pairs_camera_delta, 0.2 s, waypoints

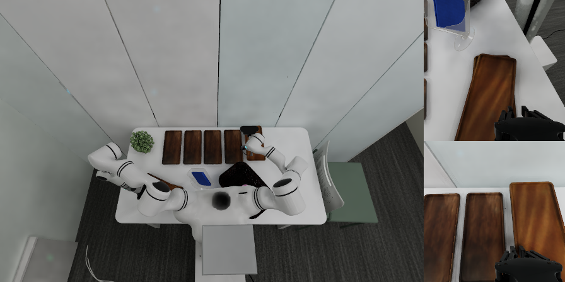R 214 48 1365, 0 13 99, 100 -2 0, 6. L -357 309 1247, 41 52 75, -28 85 -44, 17. Camera 1305, -2 -46 -89

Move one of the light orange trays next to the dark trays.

R: position x=+0 y=+5 z=+9 rotation rx=-0.1 ry=+0.0 rz=-0.1 grip=-6 | L: grip=+1
